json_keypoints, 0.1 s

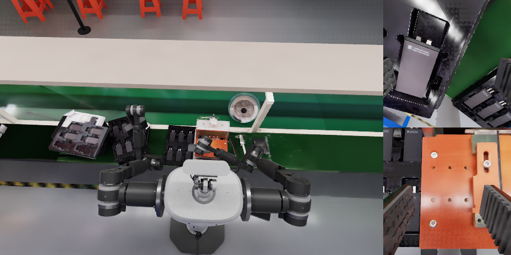R 406 13 166, 50 -2 -87, -3 -100 0, 50. L 473 434 191, -2 0 -100, 67 -74 -1, 80. Camera -175 31 1445, 49 3 -87, 5 -100 -1
{"right": {"points": [345.7, 15.0, 269.9, 406.8, 47.9, 165.9, 404.7, -22.4, 166.2]}, "left": {"points": [474.8, 433.9, 311.1, 506.3, 396.6, 190.6, 439.0, 470.6, 191.6]}}

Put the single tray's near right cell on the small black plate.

{"right": {"points": [341.5, 26.8, 270.1, 405.8, 59.7, 168.1, 403.8, -10.0, 168.2]}, "left": {"points": [474.8, 433.9, 311.1, 506.3, 396.7, 190.6, 438.9, 470.5, 191.6]}}
